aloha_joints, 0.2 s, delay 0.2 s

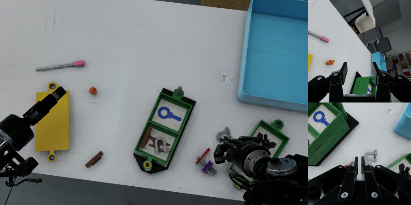R joints 83 -48 -28 116 118 -7 29, 327 -174 104, 38 29 -88, 44 -89 -11, 9. L joints 3 63 -58 -110 -131 -2 7, 382 262 196, 81 -46 -37, 9 -52 85, 52. Camera 174 -2 1019, 25 3 -97, 11 -99 0
[0.054, 1.107, -1.008, -1.914, -2.290, -0.035, 0.128, 0.59, 1.447, -0.833, -0.495, 2.019, 2.051, -0.122, 0.504, 0.11]

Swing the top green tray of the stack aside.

[0.054, 1.107, -1.008, -1.914, -2.290, -0.035, 0.128, 0.59, 1.488, -0.734, -0.427, 2.011, 2.158, -0.174, 0.492, 0.00]
